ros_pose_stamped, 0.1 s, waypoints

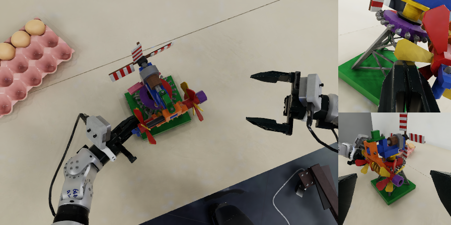R 288 -171 195, 49 87 -5, 87 -49 -1, 81. L 355 51 85, 45 -89 -8, -83 -45 34, 0. Camera 141 53 829, 26 -9 -96, -33 -94 0
right_pose: {position: {x: 0.2880, y: -0.1707, z: 0.1948}, orientation: {x: -0.626, y: -0.364, z: -0.594, w: 0.350}}
right_gripper: {position: 0.0813}
left_pose: {position: {x: 0.3555, y: 0.0510, z: 0.0849}, orientation: {x: 0.685, y: -0.270, z: 0.505, w: 0.451}}
left_gripper: {position: 0.0000}

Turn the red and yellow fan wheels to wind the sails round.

right_pose: {position: {x: 0.2883, y: -0.1708, z: 0.1942}, orientation: {x: -0.626, y: -0.366, z: -0.594, w: 0.349}}
right_gripper: {position: 0.0818}
left_pose: {position: {x: 0.3601, y: 0.0493, z: 0.0984}, orientation: {x: 0.686, y: -0.271, z: 0.495, w: 0.459}}
